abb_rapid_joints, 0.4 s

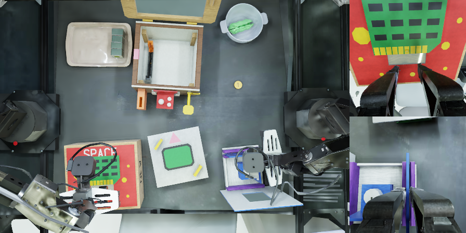R joints 35 -24 60 -25 33 51, -111 -231 86, -4 43 -90, 100 8 0, 4. L joints -37 -2 21 -1 71 -131, -202 207 152, 0 0 -100, 5 -100 0, 25. Camera -10 6 886, 3 -2 -100, -1 -100 2
T_ROB_R: MoveAbsJ [35.0,-23.6,59.7,-25.2,33.0,50.6], vmax, fine, tool0;
T_ROB_R: g_MoveTo 3.8;
T_ROB_L: MoveAbsJ [-36.9,-2.5,21.1,-0.6,71.4,-130.5], vmax, fine, tool0;
T_ROB_L: g_MoveTo 25.4;

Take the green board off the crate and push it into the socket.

T_ROB_R: MoveAbsJ [36.7,-29.4,58.4,-22.5,39.6,48.4], vmax, fine, tool0;
T_ROB_R: g_MoveTo 29.7;
T_ROB_L: g_MoveTo 26.0;
